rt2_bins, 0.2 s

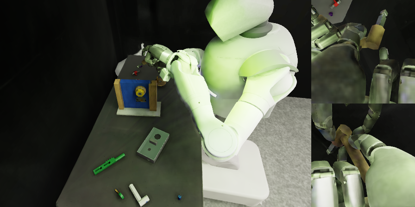R 433 -42 341, 59 61 52, -62 -7 78, 13, tips -47 -81 195, -45 -101 195, -29 -73 101, -9 -76 96, 11 -84 87. L 445 -17 355, 69 -32 -65, 57 -31 76, 42, tips -48 71 197, -48 124 197, -23 80 98, -2 81 92, 15 86 84. Camera 364 727 826, 4 -70 -72, -100 -5 0

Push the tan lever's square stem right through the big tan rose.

0 128 128 128 128 128 128 255 128 128 128 128 128 128 128 128 128 128 128 128 128 128 128 129 127 127 128 128 128 145 128 128 128 128 128 128 128 128 128 128 128 128 128 128 128
